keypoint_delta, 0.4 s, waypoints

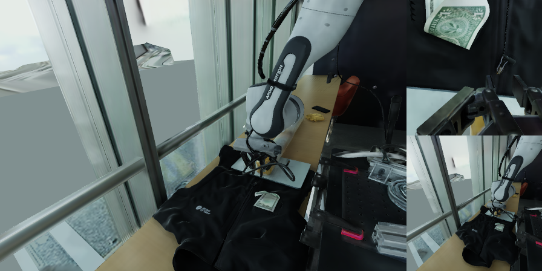R 169 479 644, 0 100 0, -87 0 50, 29. Camera 559, -4 42 91, 100 10 0

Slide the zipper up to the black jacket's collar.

R497545504505500495499501503
